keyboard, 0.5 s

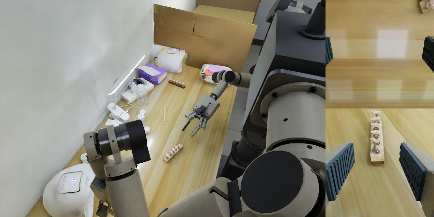R 111 717 558, -61 51 -61, -71 0 71, 43. L -143 657 240, 1 100 2, 37 -2 93, 76. Camera 786, 0 71 70, 100 0 0

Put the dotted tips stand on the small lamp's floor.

R> a26 f45 s28 k1 q2 j1
